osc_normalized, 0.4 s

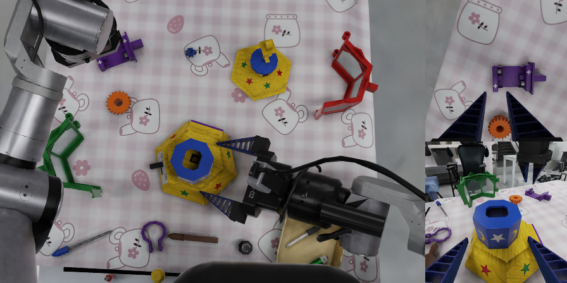R 304 19 74, 29 92 -26, 95 -30 -1, 95. L 528 257 65, 24 10 -97, 39 -92 1, 33. Camera 162 15 968, 21 1 -98, 3 -100 0

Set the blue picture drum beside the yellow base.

[0.029, 0.094, -0.023, -0.002, 0.003, 0.014, -0.83, 0.004, 0.000, 0.003, 0.000, 0.000, 0.000, 0.36]
